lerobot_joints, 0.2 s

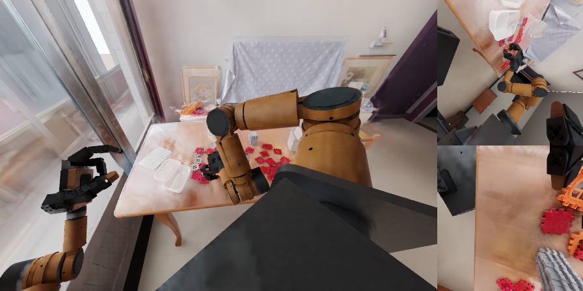R joints -20 95 112 102 53 -112 -4, 486 -354 21, -14 -8 -99, -50 87 1, 50, tips -93 -73 150, -112 -134 150, -79 -142 150, -38 -90 42, -19 -109 35. L joints -90 -103 -95 93 21 43 89, 523 40 329, -39 -92 2, 92 -39 10, 69, tips -94 70 152, -117 143 154, -92 160 151, -37 91 42, -18 109 35. Torso joints 477. Base. Head -38 42. Camera 79 -39 686, 59 -46 -66, -61 -79 0
{"right_j1.pos": -20.1, "right_j2.pos": 95.0, "right_j3.pos": 112.5, "right_j4.pos": 102.4, "right_j5.pos": 53.1, "right_j6.pos": -112.5, "right_j7.pos": -4.3, "right_grip.pos": 34, "right_thumb_x.pos": -93.2, "right_thumb_y.pos": -72.6, "right_thumb_z.pos": 150.0, "right_index_x.pos": -111.9, "right_index_y.pos": -133.8, "right_index_z.pos": 149.6, "right_middle_x.pos": -78.8, "right_middle_y.pos": -142.0, "right_middle_z.pos": 150.4, "right_ring_x.pos": -37.6, "right_ring_y.pos": -90.4, "right_ring_z.pos": 41.6, "right_little_x.pos": -18.9, "right_little_y.pos": -108.9, "right_little_z.pos": 34.5, "left_j1.pos": -90.0, "left_j2.pos": -102.7, "left_j3.pos": -95.0, "left_j4.pos": 92.6, "left_j5.pos": 21.0, "left_j6.pos": 42.6, "left_j7.pos": 88.9, "left_grip.pos": 46, "left_thumb_x.pos": -93.5, "left_thumb_y.pos": 70.3, "left_thumb_z.pos": 152.1, "left_index_x.pos": -117.2, "left_index_y.pos": 142.8, "left_index_z.pos": 154.0, "left_middle_x.pos": -91.9, "left_middle_y.pos": 160.1, "left_middle_z.pos": 151.2, "left_ring_x.pos": -37.4, "left_ring_y.pos": 90.8, "left_ring_z.pos": 41.6, "left_little_x.pos": -18.4, "left_little_y.pos": 109.1, "left_little_z.pos": 35.0, "t1.pos": 476.7, "forward.pos": 0.0, "left.pos": 0.0, "turn_left.pos": 0.0, "pan.pos": -38.0, "tilt.pos": 42.0}

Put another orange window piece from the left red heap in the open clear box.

{"right_j1.pos": -19.8, "right_j2.pos": 95.0, "right_j3.pos": 112.5, "right_j4.pos": 102.8, "right_j5.pos": 53.2, "right_j6.pos": -112.6, "right_j7.pos": -4.3, "right_grip.pos": 33, "right_thumb_x.pos": -93.2, "right_thumb_y.pos": -72.6, "right_thumb_z.pos": 150.0, "right_index_x.pos": -112.2, "right_index_y.pos": -133.8, "right_index_z.pos": 148.9, "right_middle_x.pos": -78.8, "right_middle_y.pos": -142.0, "right_middle_z.pos": 150.4, "right_ring_x.pos": -37.7, "right_ring_y.pos": -90.7, "right_ring_z.pos": 42.1, "right_little_x.pos": -19.0, "right_little_y.pos": -108.9, "right_little_z.pos": 34.4, "left_j1.pos": -90.0, "left_j2.pos": -102.7, "left_j3.pos": -95.0, "left_j4.pos": 92.6, "left_j5.pos": 21.0, "left_j6.pos": 42.6, "left_j7.pos": 88.9, "left_grip.pos": 45, "left_thumb_x.pos": -93.3, "left_thumb_y.pos": 70.4, "left_thumb_z.pos": 152.0, "left_index_x.pos": -117.6, "left_index_y.pos": 143.2, "left_index_z.pos": 154.0, "left_middle_x.pos": -92.0, "left_middle_y.pos": 160.2, "left_middle_z.pos": 151.0, "left_ring_x.pos": -37.3, "left_ring_y.pos": 90.9, "left_ring_z.pos": 41.8, "left_little_x.pos": -18.4, "left_little_y.pos": 109.2, "left_little_z.pos": 35.2, "t1.pos": 476.7, "forward.pos": 0.0, "left.pos": 0.0, "turn_left.pos": 0.0, "pan.pos": -37.9, "tilt.pos": 42.0}
